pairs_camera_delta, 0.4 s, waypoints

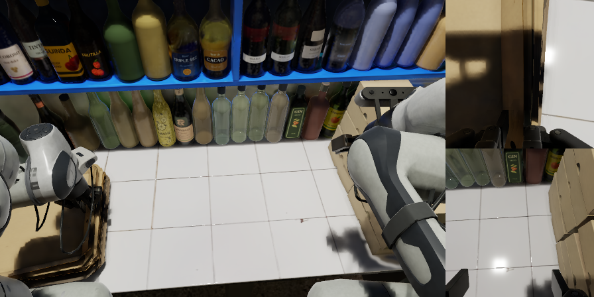R 320 4 732, -2 21 98, 100 -2 2, 87. L -424 186 951, 0 64 77, 97 -17 15, 19. Camera 962, 0 -64 -77

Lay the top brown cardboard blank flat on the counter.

R: position x=+0 y=+0 z=+0 | L: position x=+1 y=+3 z=+4 rotation rx=+0.0 ry=+0.1 rz=-0.1 grip=-1
